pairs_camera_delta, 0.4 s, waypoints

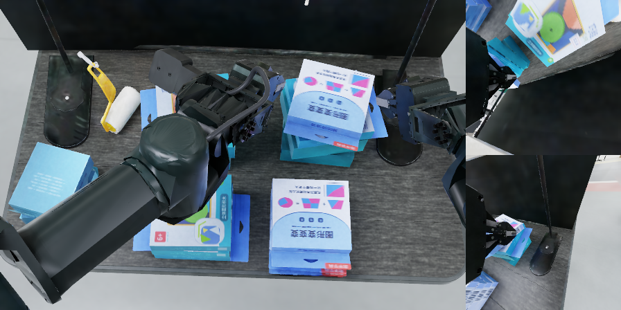R 235 -83 875, -24 -22 94, 18 95 27, 0. L 63 -110 888, 43 -28 86, 32 -85 -43, 0. Camera 907, 0 -42 -91

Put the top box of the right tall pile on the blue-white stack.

R: position x=-2 y=+8 z=+22 rotation rx=-0.1 ry=+0.4 rz=+0.0 | L: position x=+11 y=+14 z=+20 rotation rx=-0.2 ry=+0.0 rz=+0.2
